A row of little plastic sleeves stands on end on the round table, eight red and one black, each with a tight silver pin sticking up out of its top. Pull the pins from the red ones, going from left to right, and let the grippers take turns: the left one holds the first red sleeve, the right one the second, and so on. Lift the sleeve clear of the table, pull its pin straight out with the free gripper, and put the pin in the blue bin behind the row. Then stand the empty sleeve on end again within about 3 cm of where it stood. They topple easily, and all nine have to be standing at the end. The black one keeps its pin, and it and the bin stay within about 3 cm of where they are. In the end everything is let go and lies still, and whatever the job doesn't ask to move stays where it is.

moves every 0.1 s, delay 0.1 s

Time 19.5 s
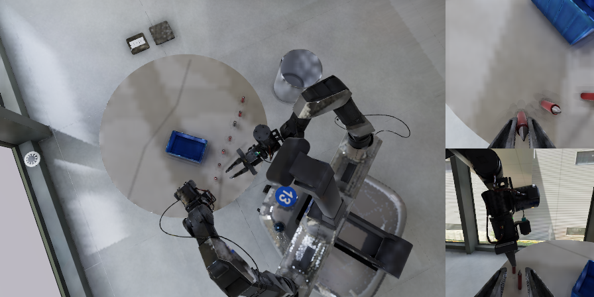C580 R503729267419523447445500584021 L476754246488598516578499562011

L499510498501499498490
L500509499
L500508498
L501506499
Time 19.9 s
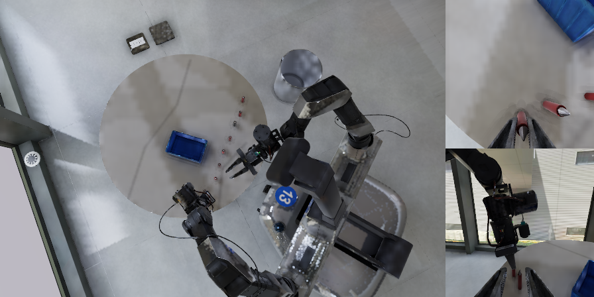C580 R503729267419523447445500584021 L476757246491598519578495562011

L501504499
L501502500499500500514
L501502500499500500514
L505499495500500499513
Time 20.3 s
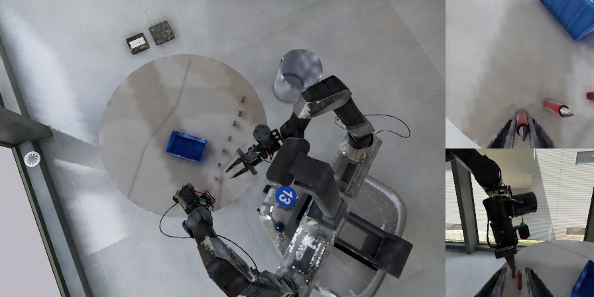C580 R503729267419523447445500584021 L476758245491598519578495562017

L509496490
L509494490505502503500
L505492493511504508500
L505491491514505510500
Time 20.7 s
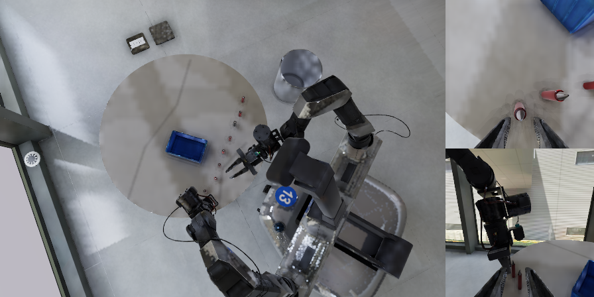C580 R503729267419523447445500584021 L479759243491597521579494561026

L504490491516506511500
L503490490516505511500
L503491490516504511500
L502492490515504512500
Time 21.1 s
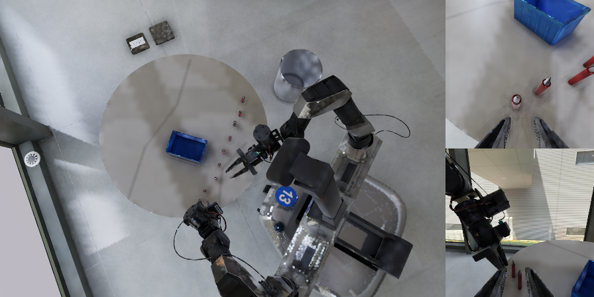C580 R503729267419523447445500584021 L481757241482589543585493552026

L502494490514504512500
L501496492508502507500
L499498492508502507500
L497496494513504510500
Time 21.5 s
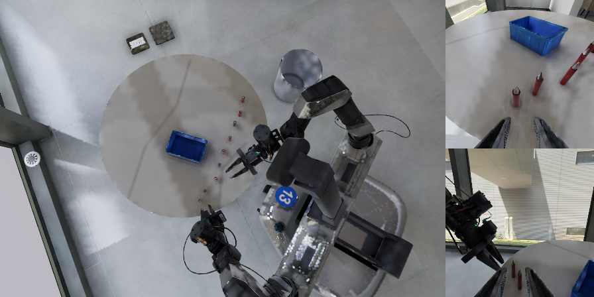C580 R503729267419523447445500584021 L482755238474576559589495545026

L497501491511503509500
L495504492508501507500
L496505495503500503500
L499506496
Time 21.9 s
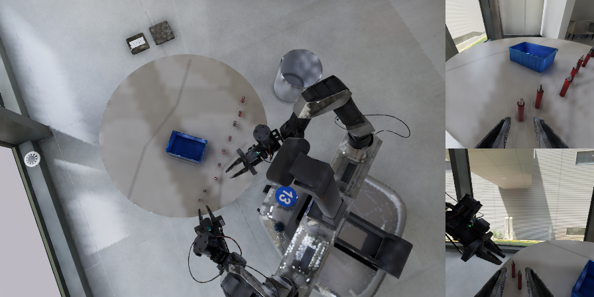C580 R503729267419523447445500584021 L480752238468559574592500540026

L500503499
hold
hold
R495501497 L497509507
R491502495 L494517514
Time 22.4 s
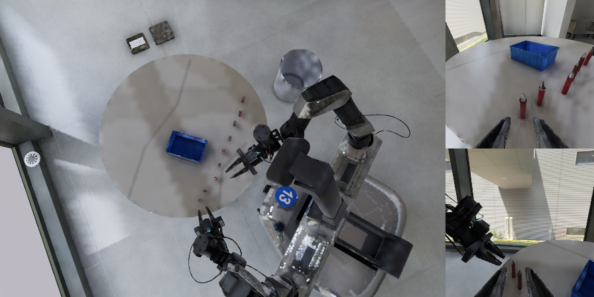C580 R503729267419523447445500584021 L480753237468559574592500540026

R485505492500499500500 L493526521
R482509488500497500500 L492530526
R486509491 L495524520
R490509493 L499515511
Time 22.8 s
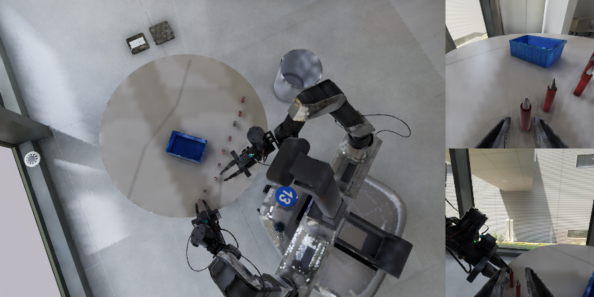C580 R498728265419520446444500583021 L476760243467559574592502540026

R491507493 L500506504
R490505493500499500500 L500500502501500500474
R490506493 L500498502501500500474
R491506494500498500500 L500498501501500500487
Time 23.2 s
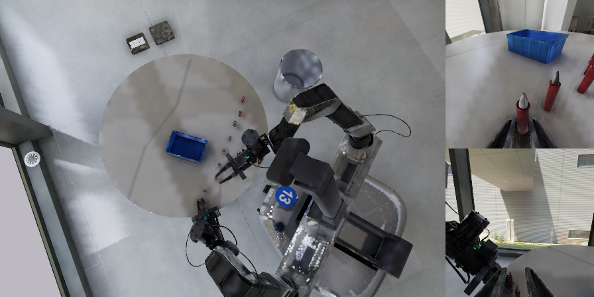C580 R494730262419520445444500583021 L476763246468560573592500539012

R492507494 L500499501501500500490
R492507495 L500490501500500500490
R492506494501499499500 L500480501500500500490
R492505494 L501466505501504501490
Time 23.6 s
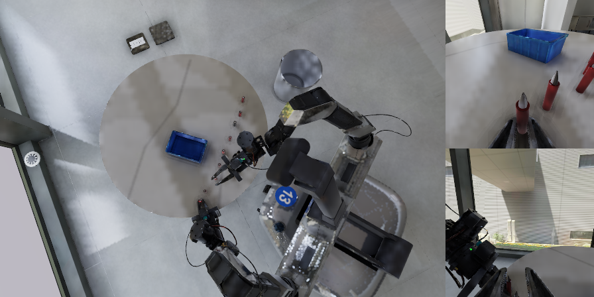C580 R490731261420520444443500582021 L477763245469561573592499539011

R493504495500498500500 L501460509502507502490
R496504496 L499464509503506503490
R496505497 L501470510503507503490
R495505496 L504477510502509501490
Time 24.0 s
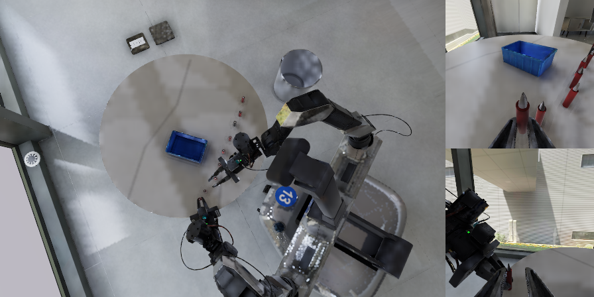C580 R488732259421520442441500581021 L478752247475561575595500532011

R495504496 L504480510502508501490
R498504497 L501486507502505501490
R497504496 L502491507501504501490
R496504496 L503494508500504500490
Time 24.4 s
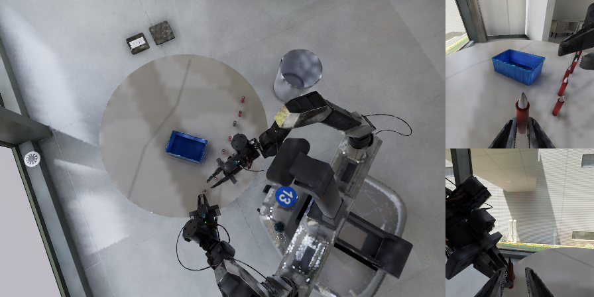C580 R487732259421520442441500581021 L479747250481560578597499524011

R496504495 L504493508501505500490
R498504496 L502495506501503500490
R498503496 L502498505500502500490
R497503496 L504501507500503500490
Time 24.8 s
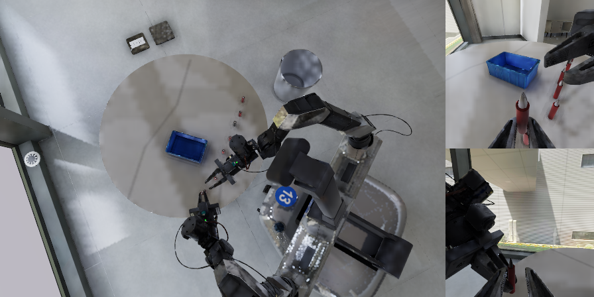C580 R485733258421520442441500581021 L480746252485560578598499519011

R497503495500499500500 L504501508501503500490
R498503495 L504502507501503500490
R499503496 L502501504
R500502497 L500500503
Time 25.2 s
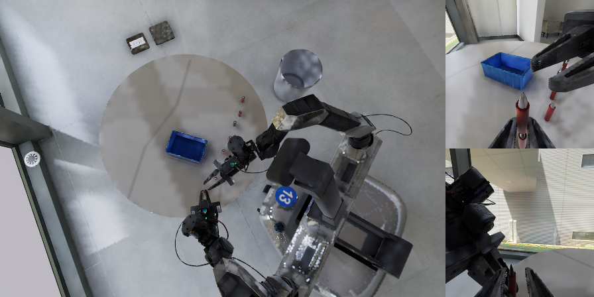C580 R484733257421519442441500581021 L481746254488560579599499516011

R500501498 L500499502
R501502498 L500499502
R501501498 L500499502
R501501498 L500499502
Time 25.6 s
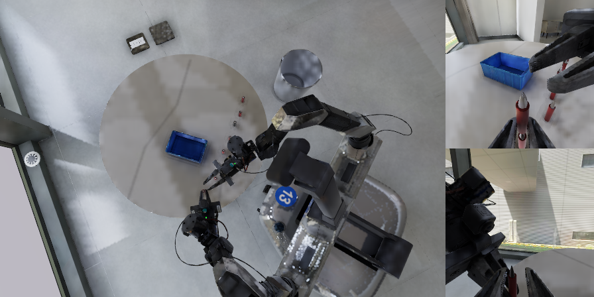C580 R484733257421520442441500581021 L481746254488560579599499515011

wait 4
R497501496
R493501493
R492502492
R492503492
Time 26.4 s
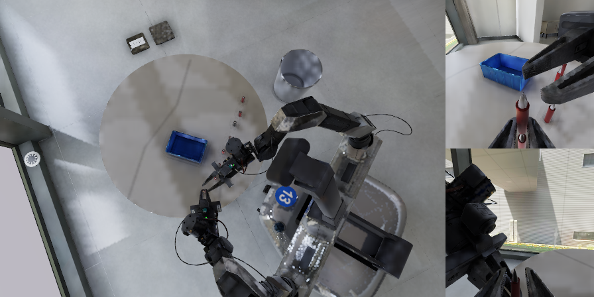C580 R482733255421519441440500580021 L481746255488560579599499515011

R493503494
R494503495
R496504498501500500487
R498505499501500500487
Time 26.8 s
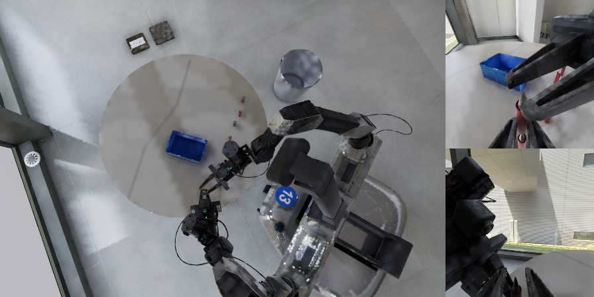C580 R480734253421520441440500580018 L481746255488560579599499515011

R499504500500500499493
R499502501
R499500502500500500492
R499500502500500500492
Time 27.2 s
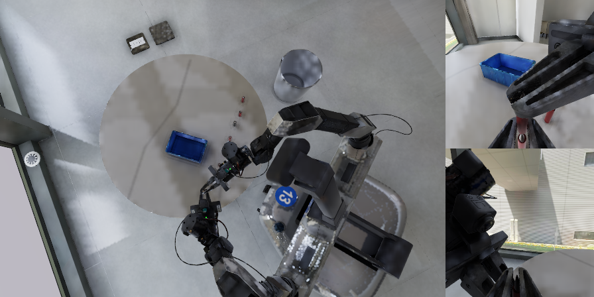C580 R480735252422520441440500580005 L481746255488560579599499515011

R500497501
R500493501
R500485501
R500477500
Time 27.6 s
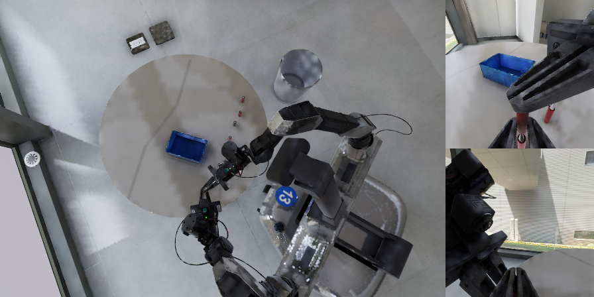C580 R480735253422522441440500580003 L482746255489559580599499515011

R499479500
R499484500
R500495501
hold
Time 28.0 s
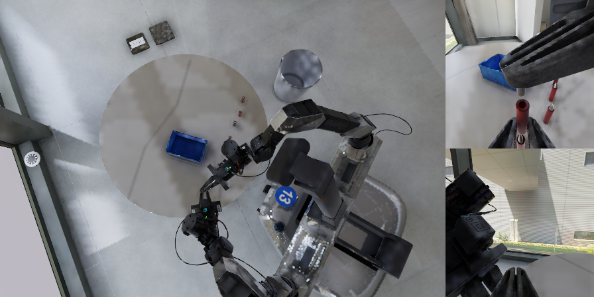C580 R479730253422521441440500580003 L482746255489559580599499515011

hold
R496500510501503499497 L499500496499499500490
R493502520502505498497 L497500493499498500490
R490506531503508497497 L497501490500496500490
R488508539503511496497 L496503489500496500490
